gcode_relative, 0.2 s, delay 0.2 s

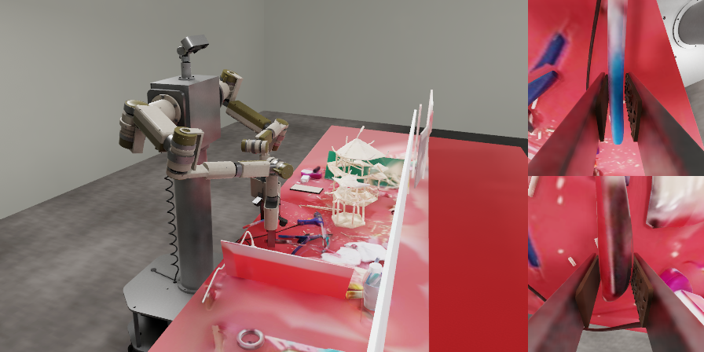R 450 -245 57, 0 1 -100, 27 -96 -1, 26. L 362 -66 59, 1 0 -100, -88 48 -1, 14. Camera 938 -1679 866, -32 88 -34, 94 34 0

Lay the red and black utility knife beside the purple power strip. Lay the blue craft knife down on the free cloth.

T1 G91 G1 X0.0 Y0.0 Z0.0 A0.0 B0.0 C0.0 S0.0
T2 G91 G1 X0.6 Y-0.5 Z-13.6 A-0.2 B0.4 C-0.5 S0.0
